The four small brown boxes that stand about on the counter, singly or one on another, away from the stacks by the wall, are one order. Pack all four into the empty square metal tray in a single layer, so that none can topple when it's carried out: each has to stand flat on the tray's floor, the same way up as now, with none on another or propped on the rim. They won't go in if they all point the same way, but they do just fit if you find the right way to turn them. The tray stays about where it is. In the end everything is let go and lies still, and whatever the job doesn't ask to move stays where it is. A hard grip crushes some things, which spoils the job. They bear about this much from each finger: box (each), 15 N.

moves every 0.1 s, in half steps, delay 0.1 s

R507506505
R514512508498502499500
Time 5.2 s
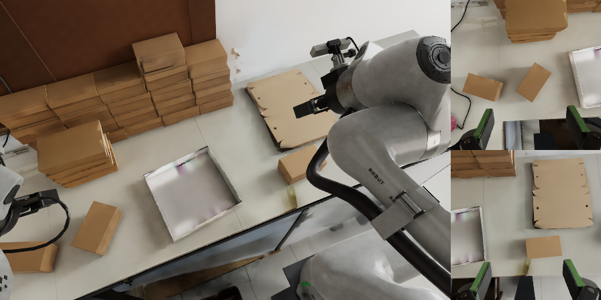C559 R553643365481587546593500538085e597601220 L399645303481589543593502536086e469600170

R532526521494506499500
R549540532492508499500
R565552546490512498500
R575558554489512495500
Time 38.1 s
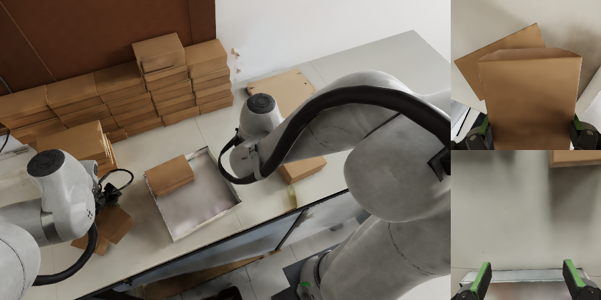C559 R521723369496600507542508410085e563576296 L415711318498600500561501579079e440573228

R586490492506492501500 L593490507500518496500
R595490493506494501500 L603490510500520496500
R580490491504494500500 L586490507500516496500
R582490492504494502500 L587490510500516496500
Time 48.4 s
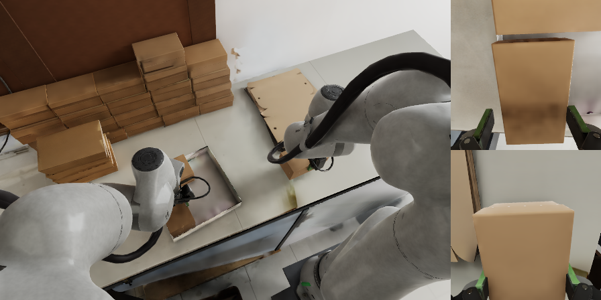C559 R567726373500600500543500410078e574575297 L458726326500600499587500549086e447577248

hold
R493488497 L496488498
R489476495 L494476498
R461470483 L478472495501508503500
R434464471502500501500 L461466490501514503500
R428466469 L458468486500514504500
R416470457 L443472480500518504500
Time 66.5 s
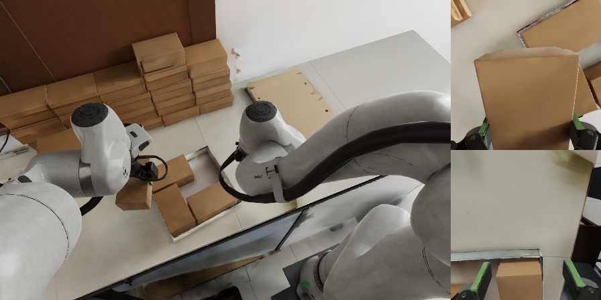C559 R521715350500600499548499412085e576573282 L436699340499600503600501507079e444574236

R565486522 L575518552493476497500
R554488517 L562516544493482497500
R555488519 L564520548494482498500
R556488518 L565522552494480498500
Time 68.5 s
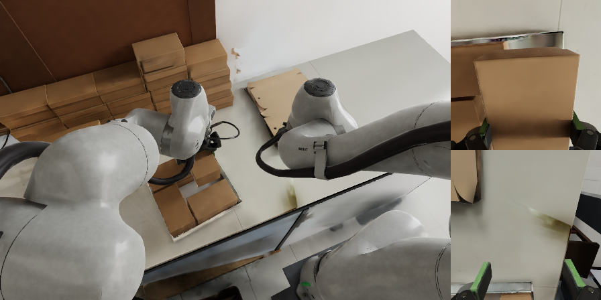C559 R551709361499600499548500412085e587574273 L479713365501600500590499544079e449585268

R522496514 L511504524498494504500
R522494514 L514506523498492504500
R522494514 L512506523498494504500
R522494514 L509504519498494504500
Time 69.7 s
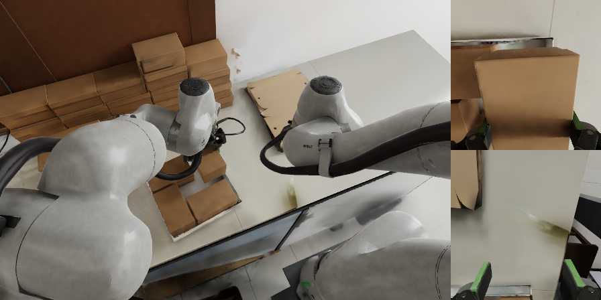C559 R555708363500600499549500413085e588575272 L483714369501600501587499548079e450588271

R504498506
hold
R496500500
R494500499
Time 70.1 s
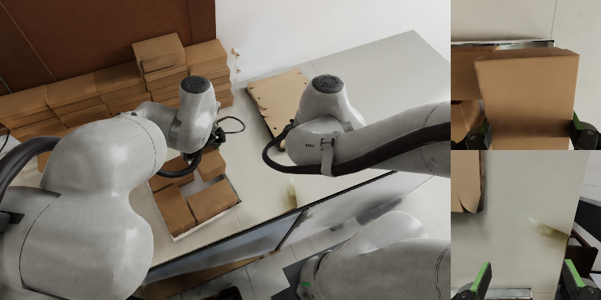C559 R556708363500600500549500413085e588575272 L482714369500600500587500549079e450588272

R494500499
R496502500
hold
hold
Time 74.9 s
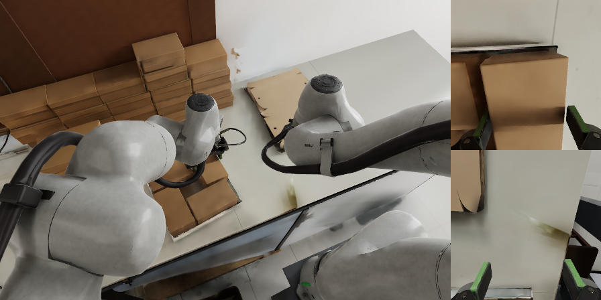C559 R555708364500600500549500413085e588575273 L484728371499600503588499548086e452593278

L497396466494498499500
L497390466493498497500
L497390466493500497500
L497410466493500497500
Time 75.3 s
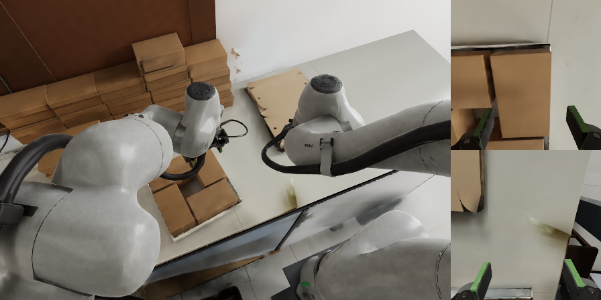C559 R555708364500600500549500413085e588575273 L484714371498600503587500549086e452589273

L497432466491502496500
L498458469491502496500
L498476469491502496500
L499486471492504494500
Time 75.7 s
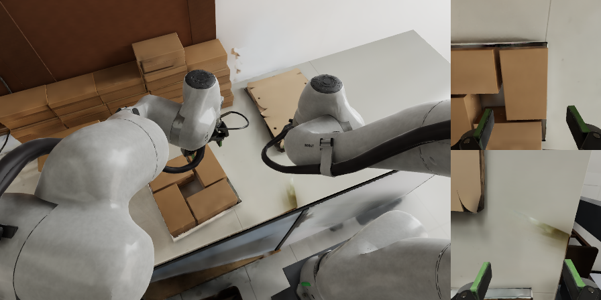C559 R555708364500600500549500413085e588575273 L484707370498600504587500549086e451586268

L499490471492504494500
L499490471492504494500
L499490471492504494500
L498490475493502497500
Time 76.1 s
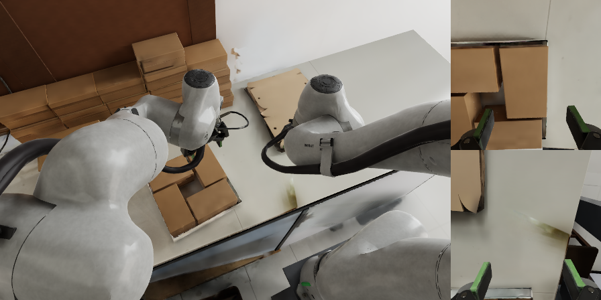C559 R555708364500600500549500413085e588575273 L484707369499600502587500549086e451586268

L497490481
L498492488
L501496494
hold
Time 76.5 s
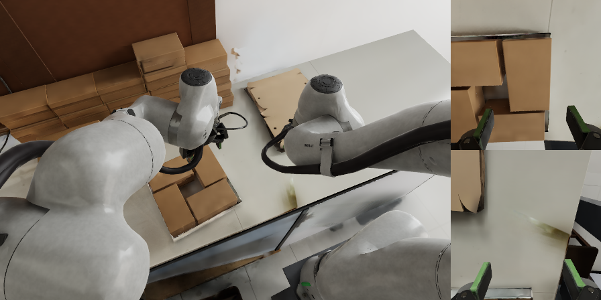C559 R555708364500600500549500413085e588575273 L484705367500600500588500548086e450585266

hold
L501504503
L500502504
L500502504
L500502504
L500502504
L500502504
L500502504
L500502504
L500502504
L500502504
L500502504
L500502504
L500502504
L500502504
L500502504
L500502504
L500500504
hold
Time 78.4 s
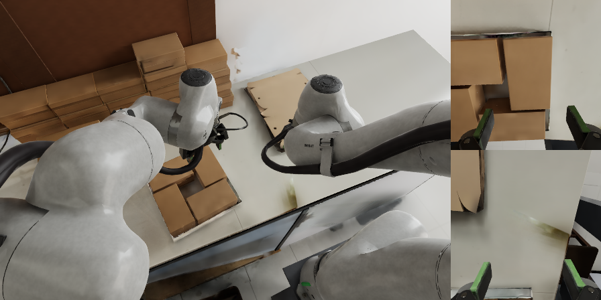C559 R555708363500600500549500413085e588575273 L484706367500600500588500548086e450585266

hold
hold
hold
hold
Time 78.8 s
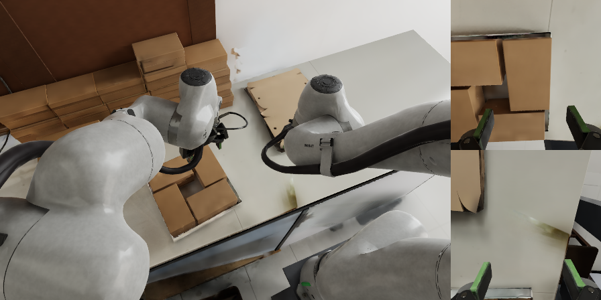C559 R555708363500600500549500413085e588575273 L484706367500600500588500548086e450585266

hold
hold
hold
hold
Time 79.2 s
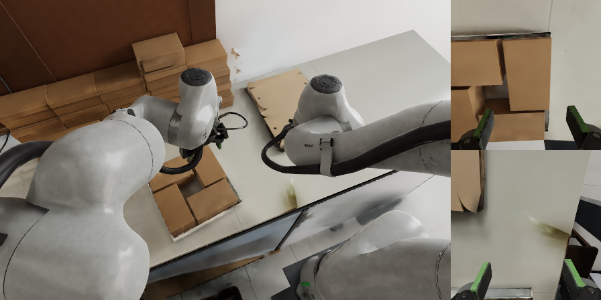C559 R555708363500600500549500413085e588575273 L484706367500600500588500548086e450585266

done
